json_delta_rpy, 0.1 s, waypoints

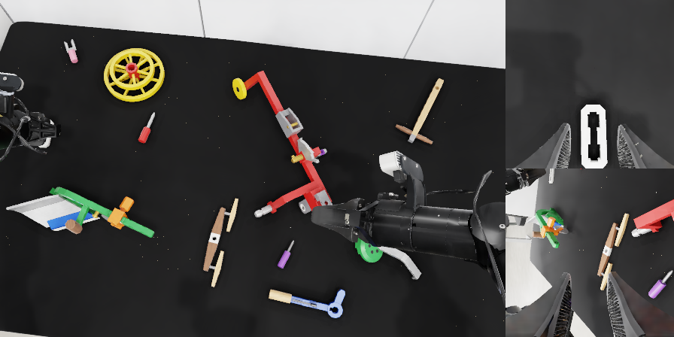R 288 -95 164, 20 82 -53, 17 -56 -81, 24. L 445 413 47, 52 3 -85, 3 -100 -2, 32. Camera 103 -8 800, 36 3 -93, 9 -100 0

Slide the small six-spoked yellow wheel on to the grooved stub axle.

{"right": {"position": {"x": 0.7, "y": -0.7, "z": -0.2}, "rotation": {"roll": -0.3, "pitch": 0.1, "yaw": -0.8}}, "left": {"position": {"x": -6.8, "y": -1.1, "z": 2.0}, "rotation": {"roll": -0.9, "pitch": 1.2, "yaw": 0.8}, "grip": 0.34}}
